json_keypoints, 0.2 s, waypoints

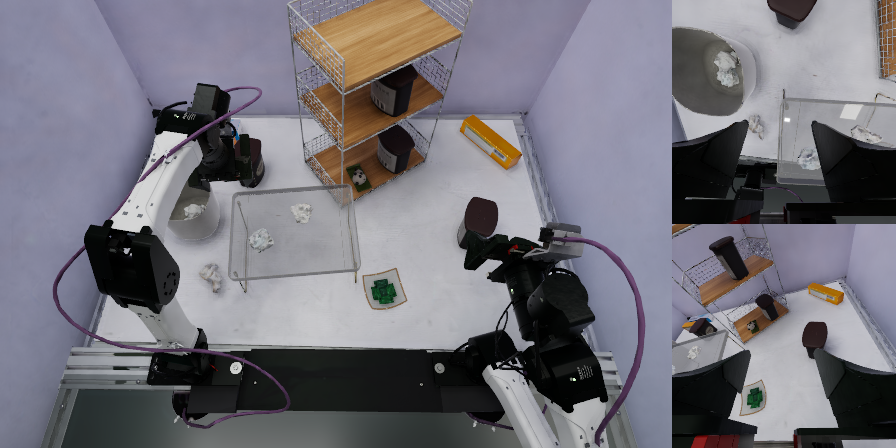R 182 -292 287, 100 2 -9, -1 -96 -26, 91. L 368 248 207, 39 6 -92, 12 -99 -2, 82. Camera -156 -10 940, 49 2 -87, 0 -100 -2
{"right": {"points": [62.2, -294.5, 297.8, 182.2, -238.8, 301.3, 181.2, -346.2, 271.8]}, "left": {"points": [321.1, 240.6, 317.1, 374.1, 197.9, 205.9, 361.5, 298.8, 207.7]}}

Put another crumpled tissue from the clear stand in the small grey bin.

{"right": {"points": [62.2, -294.4, 297.6, 182.2, -238.8, 301.3, 181.2, -346.2, 271.8]}, "left": {"points": [309.9, 196.3, 327.0, 368.3, 160.8, 215.9, 342.3, 259.6, 217.7]}}
